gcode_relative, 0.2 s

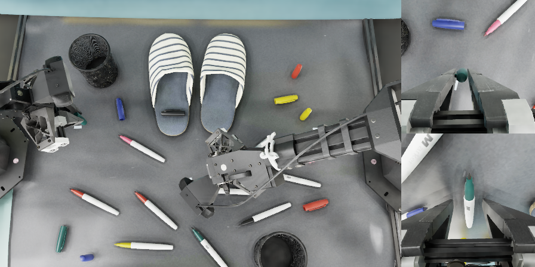R 11 -115 12, 28 -31 -91, 75 66 0, 33. L 77 243 89, 16 -45 -88, -94 -33 0, 12. Camera -159 -21 784, 28 1 -96, 2 -100 -1

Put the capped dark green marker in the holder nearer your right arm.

T1 G91 G1 X-1.2 Y2.2 Z2.7 A0.0 B0.0 C0.0 S33.5
T2 G91 G1 X0.0 Y0.0 Z0.0 A0.0 B0.0 C0.0 S0.0
